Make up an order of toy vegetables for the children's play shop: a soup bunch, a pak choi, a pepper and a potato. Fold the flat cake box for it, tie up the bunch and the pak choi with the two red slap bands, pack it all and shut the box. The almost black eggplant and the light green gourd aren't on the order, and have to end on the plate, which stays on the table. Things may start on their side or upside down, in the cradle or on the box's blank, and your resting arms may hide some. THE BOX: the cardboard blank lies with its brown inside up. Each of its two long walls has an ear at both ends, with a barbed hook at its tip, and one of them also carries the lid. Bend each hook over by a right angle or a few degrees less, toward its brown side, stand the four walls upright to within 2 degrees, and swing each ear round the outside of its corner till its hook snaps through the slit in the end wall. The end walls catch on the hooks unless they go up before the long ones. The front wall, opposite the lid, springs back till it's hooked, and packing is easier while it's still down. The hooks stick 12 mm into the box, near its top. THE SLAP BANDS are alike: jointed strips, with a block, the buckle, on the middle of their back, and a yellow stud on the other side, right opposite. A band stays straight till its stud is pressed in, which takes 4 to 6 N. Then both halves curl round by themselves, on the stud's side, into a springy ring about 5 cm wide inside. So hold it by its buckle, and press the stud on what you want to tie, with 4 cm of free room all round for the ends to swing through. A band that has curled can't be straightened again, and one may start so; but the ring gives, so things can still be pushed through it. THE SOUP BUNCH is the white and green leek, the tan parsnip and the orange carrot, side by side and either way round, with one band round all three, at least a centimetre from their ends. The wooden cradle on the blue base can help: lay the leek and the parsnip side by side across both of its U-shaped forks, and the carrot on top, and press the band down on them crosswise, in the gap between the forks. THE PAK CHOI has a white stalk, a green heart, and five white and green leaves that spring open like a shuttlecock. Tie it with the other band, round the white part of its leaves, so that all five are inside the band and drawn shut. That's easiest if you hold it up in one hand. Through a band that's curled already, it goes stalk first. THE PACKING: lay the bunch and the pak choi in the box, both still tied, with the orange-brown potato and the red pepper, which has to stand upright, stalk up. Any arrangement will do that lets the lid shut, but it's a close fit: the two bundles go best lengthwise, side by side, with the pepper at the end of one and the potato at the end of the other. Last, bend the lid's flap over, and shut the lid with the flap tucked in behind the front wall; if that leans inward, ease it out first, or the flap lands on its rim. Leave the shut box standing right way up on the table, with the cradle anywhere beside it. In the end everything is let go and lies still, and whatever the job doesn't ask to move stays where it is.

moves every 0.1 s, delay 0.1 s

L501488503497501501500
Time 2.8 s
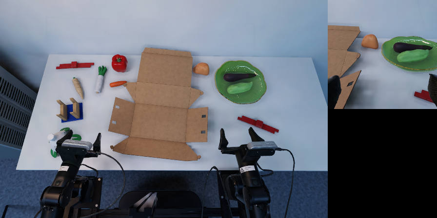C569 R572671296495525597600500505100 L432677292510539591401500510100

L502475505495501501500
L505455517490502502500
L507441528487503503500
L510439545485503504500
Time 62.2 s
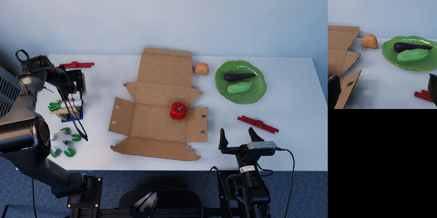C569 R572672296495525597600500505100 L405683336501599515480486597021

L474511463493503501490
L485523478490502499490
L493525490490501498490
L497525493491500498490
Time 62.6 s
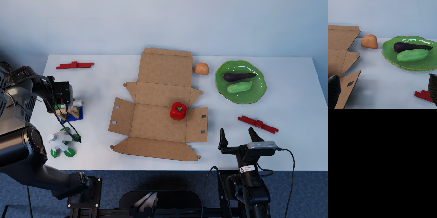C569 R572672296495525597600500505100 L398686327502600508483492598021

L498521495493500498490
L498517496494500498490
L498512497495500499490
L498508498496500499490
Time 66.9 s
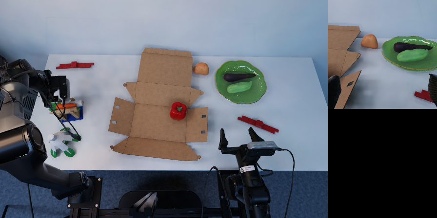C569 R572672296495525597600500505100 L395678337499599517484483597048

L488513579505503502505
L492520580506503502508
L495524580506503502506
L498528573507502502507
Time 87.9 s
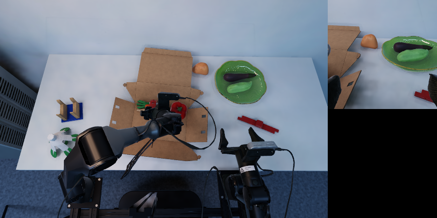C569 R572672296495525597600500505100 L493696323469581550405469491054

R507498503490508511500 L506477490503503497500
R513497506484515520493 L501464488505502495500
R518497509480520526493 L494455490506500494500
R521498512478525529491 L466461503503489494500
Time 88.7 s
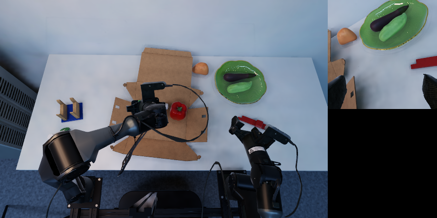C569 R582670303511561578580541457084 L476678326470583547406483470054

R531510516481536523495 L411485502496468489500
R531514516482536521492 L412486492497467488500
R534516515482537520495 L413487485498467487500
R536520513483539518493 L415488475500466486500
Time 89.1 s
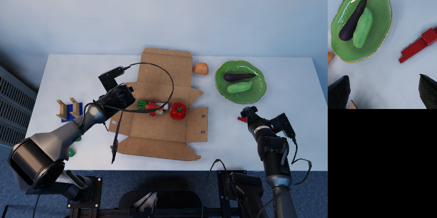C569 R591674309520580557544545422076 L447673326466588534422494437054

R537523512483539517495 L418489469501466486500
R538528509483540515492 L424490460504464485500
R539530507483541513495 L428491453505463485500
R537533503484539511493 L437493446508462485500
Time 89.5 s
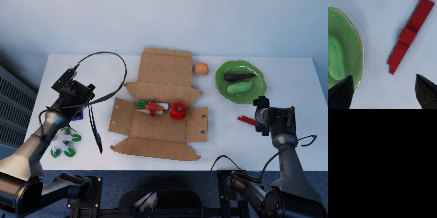C569 R602683314523592531498532405067 L419669315468592523455506411054

R535535500485536509495 L444494442510461485500
R526534496489524505500 L457499442512463486500
R517532494492514502500 L466502445513464488500
R510520495496506500500 L480512463510476492500
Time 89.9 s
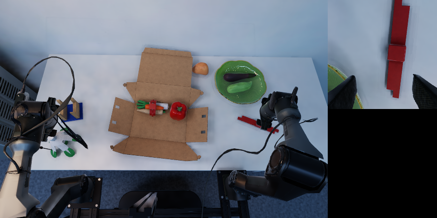C569 R610693314522597512466519408063 L402667296472594520501521402054

R506511496498503500500 L489520480506487495500
R504505496 L496516494503496498500
R503504495 L499508500
R503504495 L500502501
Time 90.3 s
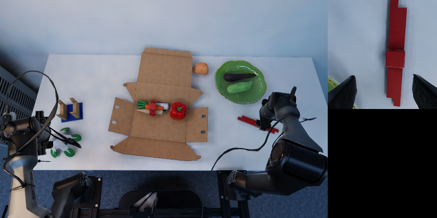C569 R611695315522597511464519408063 L399672291473594521513525404054

R503504495
R502504495
R502504495
R502504495
R502504495
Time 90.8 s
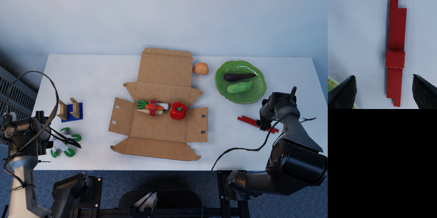C569 R611695315522597511464519408063 L399672291473594521513526404054

R502504495
R502504495
R502503496
R502502497
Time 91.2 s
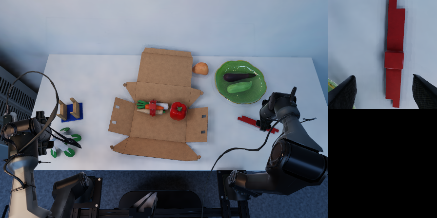C569 R612696314522597510464518408063 L399672291473594522513526404054

R501501498
R501501498
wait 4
R502510498496501501500 L499509500496499498500
R503519497493501502500 L498518500491499495500
R503526496491502503500 L497525499487498494500
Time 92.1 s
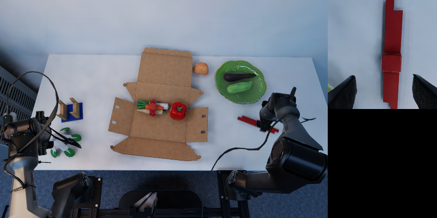C569 R612699313521598506464513408063 L399673291474594520514524404054

R504526498492502504500 L497529499485498493500
R505521500494502503500 L497525500487498494500
R505517502495501502500 L496520500489498496500
R504512503496501502500 L496514501492498497500
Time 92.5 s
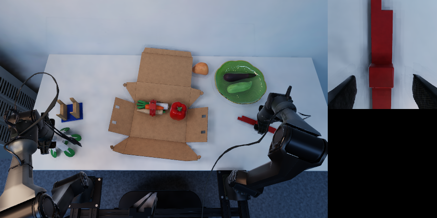C569 R613708311517598495461502408063 L398683290481598503517507402054

R503510504497501501500 L496511502494499498500
R503505503 L497506502496499499500
R501501502 L498503503
R501498503501500500460 L498500503499499500460
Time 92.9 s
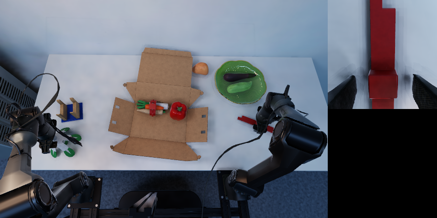C569 R613711311516598492461499408063 L398685290483599498518501402054

R501498503501500500460 L498499502499500500460
R501498503501500500460 L498499502499500500460
R501497503501500500471 L498500502499500500476
R501497503501500500471 L498500502499499500476
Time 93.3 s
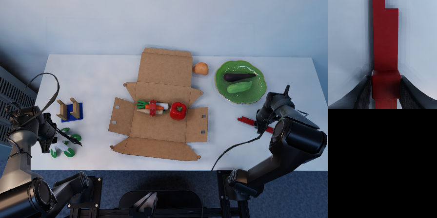C569 R614711311516598492461499408030 L398685290483599498518501402024

R501498503501500500471 L498500501499499500476
R501492504503500499490 L499494501502500501490
R501487504504500498490 L499489502505500503490
R501476504508500497490 L498478502511500505490
R501466504511500495490 L498469502515499507490
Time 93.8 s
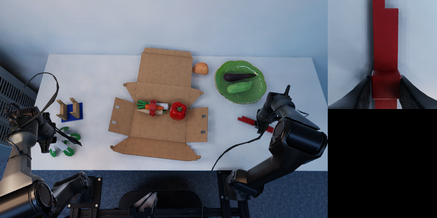C569 R614709311517598495461502408030 L397682290481598503518507402024

R500464503512500495490 L499469501515500507490
R500467503511500496490 L499472501513500506490
R500478503507500497490 L499483500508500504490
R500487502504500498490 L500492500503500502490
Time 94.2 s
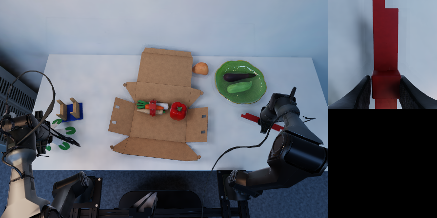C569 R614699312521598505461513409030 L397673291474595519517524404024

R499493502 L500497500
R499494502
R499494502
R499494502
R499494502
R499494502
R499494502
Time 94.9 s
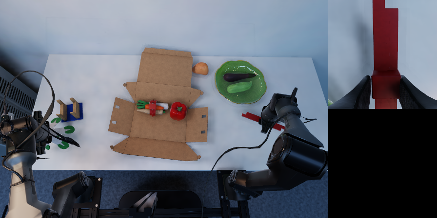C569 R614699312522597506461514409030 L397673291474595519517524404024

R499496502
R499498501
hold
hold
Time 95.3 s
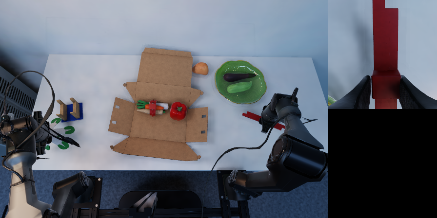C569 R614698312522597507461515409030 L397673291473595519517524404024

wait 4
R492496508500495501490 L499488502504500502490
R484492515501489501490 L498475503507501505490
R468484527502480501490 L505455506512505507490
R457477536503474501490 L512442508515509508490
R444472540503468502490 L535455517512521500490
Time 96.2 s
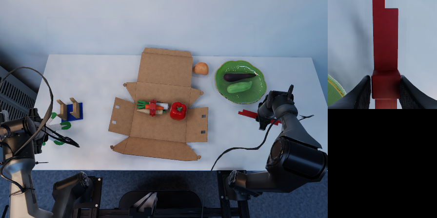C569 R606694319520597512478516404030 L398660293468590531511536407024

R437470538503465502490 L555474524507532492490
R431469532503464502490 L570494528501540486490
R428469527503464503490 L578503529499542482490
R426469520503464503490 L581503525500542481490
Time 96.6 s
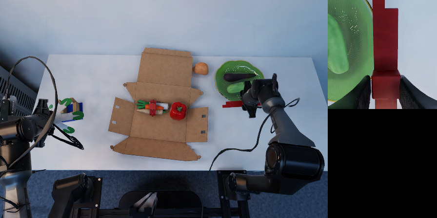C569 R585685330512597522517520403030 L417653300492589545481543412024

R425468515504464503490 L582502522500542481490
R424468507504464503490 L583496517503542480490
R424467502504464504490 L584492513505542479490
R424467494504464504490 L583491509508541478490
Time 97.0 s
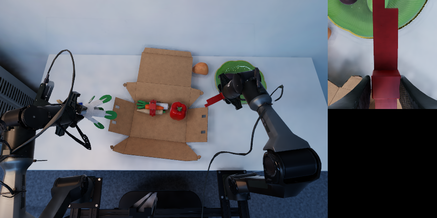C569 R560676333499596527553524419030 L442653306530586540452550428024

R424466489504464504490 L582490506509540478490
R425465483505463505490 L580495504511539477490
R427465478505463505490 L578501504513538477490
R430464471505463505490 L572512505515533477490
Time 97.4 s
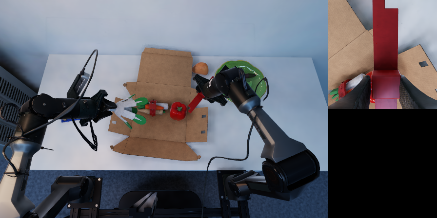C569 R536666328483595527580529448030 L468652307565571526440569459024

R432464466505464505490 L567521505516529477490
R440466464505467505490 L550522506515520481490
R446468464504469505490 L536520507513512485490
R460475470503476505490 L519512506509505491490
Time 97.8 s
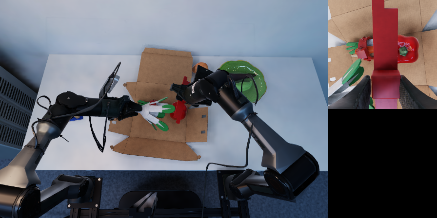C569 R517656317471593523593533483030 L485659309583553515449585487024

R467479476503482505490 L511505503504502495490
R482487486502490503490 L504502503
R491491495501495502490 L501502502
R496493499501498502490 L501502502
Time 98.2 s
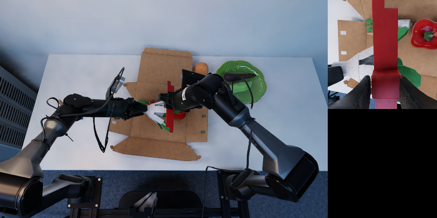C569 R509652310464592519593537497030 L487660309585550515451587492024

R497494500 L501502502
R497495501 L501502502
R497495501 L501502502
R497495501 L501502502
R497495501 L501502502
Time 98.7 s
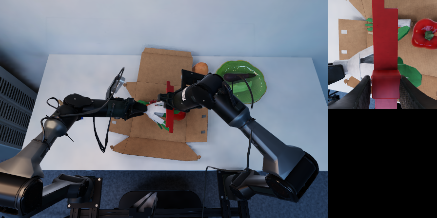C569 R509652310464592519593537498030 L487660309586550515451587492024

R497495501
R497496501
R498497501
R499498500
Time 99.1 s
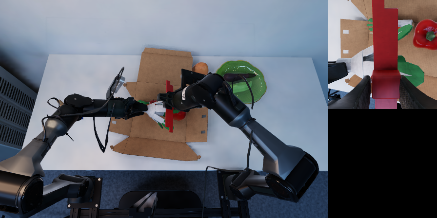C569 R508651311463591519593538499030 L488660309586549516452587491024

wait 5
R497508502501500503490
R494517503502501504490
R492523504502501504490
R492525504502502504490
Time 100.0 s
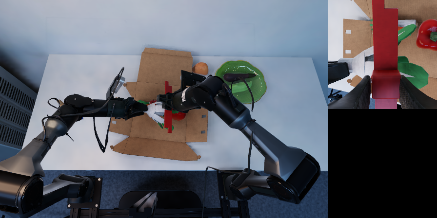C569 R507655311460589521591541499030 L488660309586549516452587491024

R491522503
R491519502
R492517500499500500490 L502496499500500498490
R493518498 L503492498500500497490
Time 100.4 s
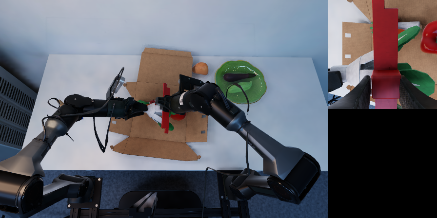C569 R505659312458588523590543499030 L488660309586549516452587491024

R494520496496500498490 L505488498500501495490
R495522495495500498490 L507485497500501494490
R496521495494500497490 L507483496500502493490
R496523494494500497490 L509480495500502492490
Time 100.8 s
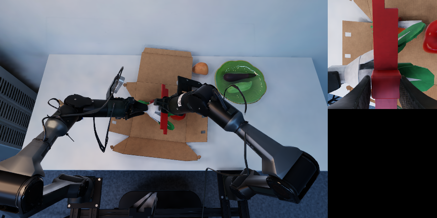C569 R504661311458588522590543499030 L488660309587548516454588490024

R496522494494500497490 L508480496500502492490
R497520495495500497490 L508481496500502493490
R497520495495500497490 L508481496501502493490
R497520495495500497490 L508481496501502493490
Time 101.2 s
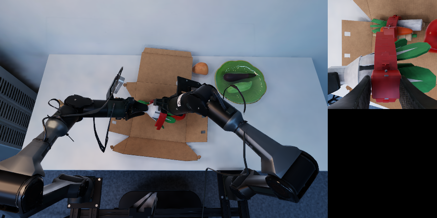C569 R504661311458588522590543498030 L488660309587547516454588489024

R498516496496500498490 L505486497501502496490
R498511498497500498490 L503490498501502498490
R499506500499500499490 L501496499501502500490
R500502502500500499490 L498502500501501503490
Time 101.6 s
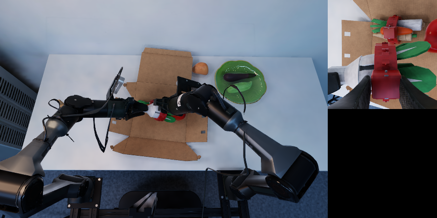C569 R504661311458588522590543498030 L488660309587547516454588489024

R500502502 L498501500501501503490
R500503502
R500503501
R500504501
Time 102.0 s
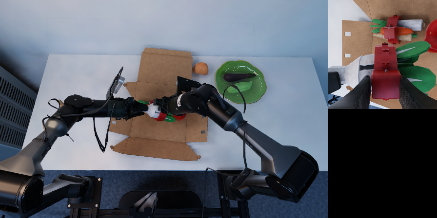C569 R504661311458588522590543498030 L488660309587548516454588489024

R499504501
R499504501
R500503501
R500503501
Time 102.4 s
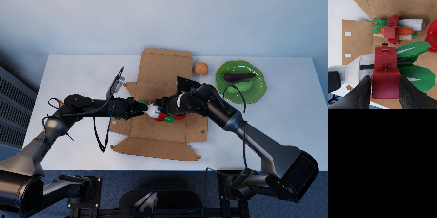C569 R504661311458588522590543498030 L488660309586549516452587490024

R500504501
R500504501
R500504501
R500504501
R500504501
R500503501
R500503501
R500503500
R500502500
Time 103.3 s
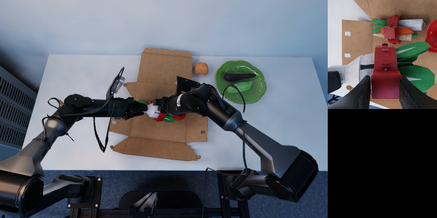C569 R504661311458588521590543498030 L487660310586549516452587490024

R500502500
R500502500
R500502500
R500503500
R500502500
R500502500
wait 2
L500499500500500499524
L500499500500500499524
L500500500500500499520
L500500500
hold
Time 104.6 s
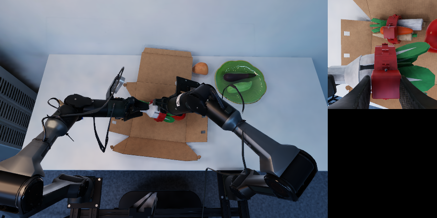C569 R504662311458588521590543498030 L487660309586549516452587491047

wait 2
L496498499
L492496499500499500500
L482491496501498501500
L472487495501497503500
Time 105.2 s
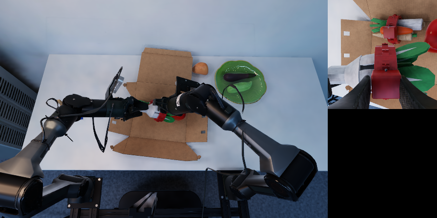C569 R504662311459589521590543498030 L486658309586548517453588492047

L471489494500497503500
L475492494499498503500
L485496497
L492498499
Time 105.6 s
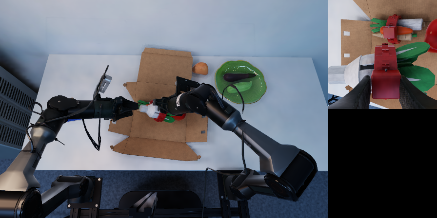C569 R504662311459589521590543498030 L478654307585549520451587491047

L496499501
L498500501
L498500501
L498500501
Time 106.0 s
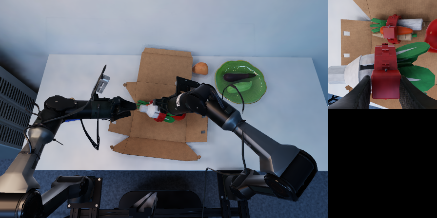C569 R504662311459589521590543498030 L477654307585550519451587491047

L498500501
hold
L498501501
L499500501
L499500501
hold
R502511493499503495490
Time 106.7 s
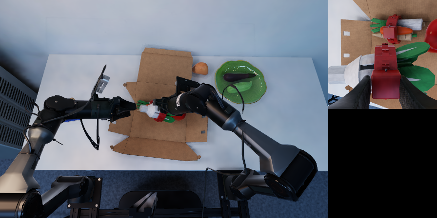C569 R504662311459589521590543498030 L477654307584550519451587491047

R504521485498505489490
R511536476501511479490
R518547470504516471490
R518541476516518471490
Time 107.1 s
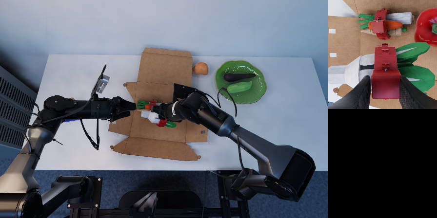C569 R506670305477594525596525492030 L477654307584550519451586491047

R515530484526518475490
R508524494529513480490
R502524499526509484490
R502530501515505485490
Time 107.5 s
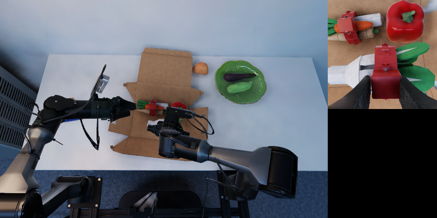C569 R508680299505586552598506482030 L477654307584550519451586491047

R504535502506503485490
R506531502501502487490
R507526501500501489490
R506520502500501490490
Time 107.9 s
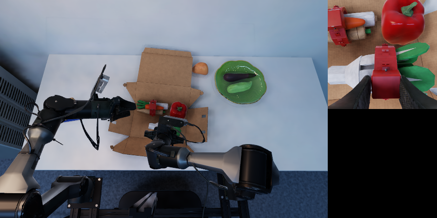C569 R508690299516582555598493481030 L477654307584550519451586491047

R506518502500501491490
R505516502500501492490
R504513502500501493490
R504507502501501495490
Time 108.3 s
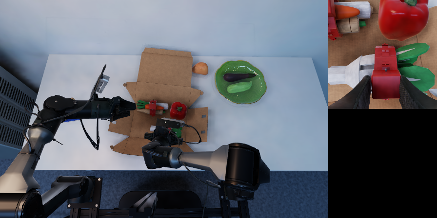C569 R508696299522581554597486481030 L477654307584550519451586491047

R504503502501501497490
R504501502501501497524
R504501502501501497524
R504501502501501497520
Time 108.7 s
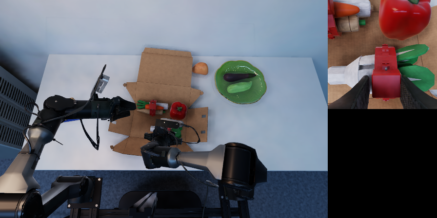C569 R508696300523581554597485481050 L477654307584550519451586491047

R504502501
R504502501
R504501501
R505501501
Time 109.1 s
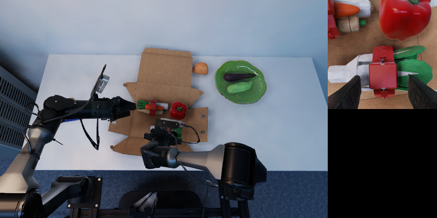C569 R508696300523581554597485481052 L477654307584550519451586491047

R505501501
R505501501
R505501502
R505501502
R504502501
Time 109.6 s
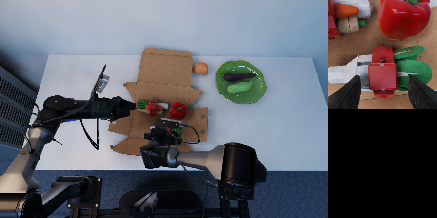C569 R509696300523581554597485481052 L477654307584550519451586491047

R503502500
R503502500
R503501501
R503501501
R503501501
R503501501
R503501501
R502501501
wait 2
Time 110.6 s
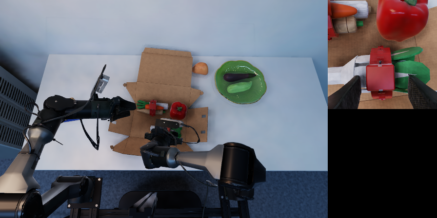C569 R509696300525580554597483480052 L477654307584550519451586491047

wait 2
R498489495499498504500
R495478489498496507500
R493466489496497512500
R493461489493499515500
R499470510490512517508
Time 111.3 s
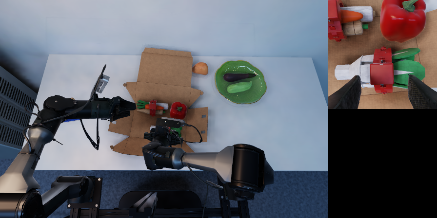C569 R507688298516583553598492483052 L477654307584550519451586491047

R503480530487524518508
R511487551486532520511
R514488559486535522508
R519491566487535524511
